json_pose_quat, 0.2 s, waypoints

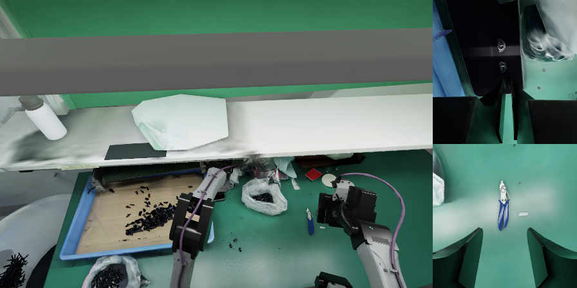R 226 -322 150, 66 -19 -72, -28 -96 0, 57. L 439 38 33, 38 -3 -93, -10 -100 0, 7. Camera -29 120 866, 67 -9 -73, -14 -99 0
{"right": {"position": [0.226, -0.322, 0.150], "rotation": [0.052, 0.919, -0.130, 0.368], "gripper": 0.057}, "left": {"position": [0.439, 0.038, 0.033], "rotation": [0.008, 0.980, -0.048, 0.193], "gripper": 0.007}}

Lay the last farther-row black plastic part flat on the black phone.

{"right": {"rotation": [0.051, 0.920, -0.130, 0.367]}, "left": {"position": [0.437, 0.038, 0.023], "rotation": [0.005, 0.980, -0.048, 0.192], "gripper": 0.000}}
